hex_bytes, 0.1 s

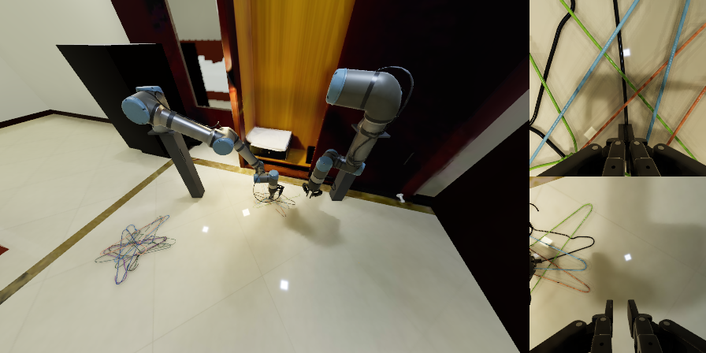R 302 782 650, -3 99 11, 84 8 -54, 20. L 65 1061 844, 0 100 0, -36 0 -93, 3. Camera 1075, 0 68 73, 100 0 0

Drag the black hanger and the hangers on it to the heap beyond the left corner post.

800800800800800800C54800800800800800800FFF
